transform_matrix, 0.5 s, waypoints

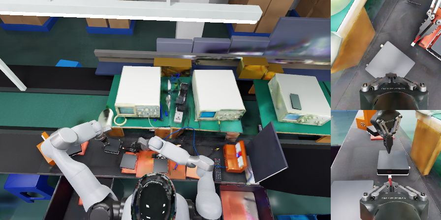R 460 269 31, 11 80 -59, 99 -14 0, 6. L 477 392 45, 7 -11 -99, -86 -51 -1, 0. Camera -82 -21 1344, 57 0 -82, 3 -100 2
right matrix: 0.086 0.990 0.111 0.460 0.586 -0.141 0.798 0.269 0.806 -0.003 -0.592 0.031; gripper: 0.006
left matrix: 0.502 -0.862 0.069 0.477 -0.856 -0.507 -0.105 0.392 0.126 -0.007 -0.992 0.045; gripper: 0.000

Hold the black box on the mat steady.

right matrix: 0.083 0.990 0.117 0.463 0.591 -0.144 0.794 0.269 0.802 0.003 -0.597 0.028; gripper: 0.000
left matrix: 0.501 -0.862 0.068 0.478 -0.856 -0.506 -0.105 0.389 0.125 -0.006 -0.992 0.044
